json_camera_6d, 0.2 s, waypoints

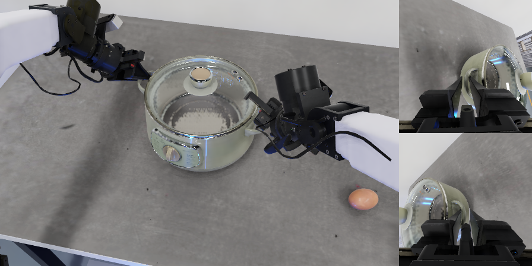R 141 -18 676, -11 -4 99, 76 64 11, 16. L -128 -127 758, 62 25 74, 77 0 -64, 17. Camera 629, 0 -63 -78
{"right": {"position": [0.141, -0.018, 0.676], "rotation": [0.636, -0.770, 0.045, 0.763, 0.637, 0.111], "gripper": 0.016}, "left": {"position": [-0.128, -0.127, 0.758], "rotation": [0.162, -0.967, 0.197, 0.768, -0.002, -0.640], "gripper": 0.017}}

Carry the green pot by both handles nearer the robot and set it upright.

{"right": {"position": [0.139, -0.021, 0.675], "rotation": [0.631, -0.774, 0.043, 0.765, 0.631, 0.127], "gripper": 0.000}, "left": {"position": [-0.128, -0.127, 0.759], "rotation": [0.147, -0.969, 0.199, 0.769, -0.015, -0.639], "gripper": 0.000}}
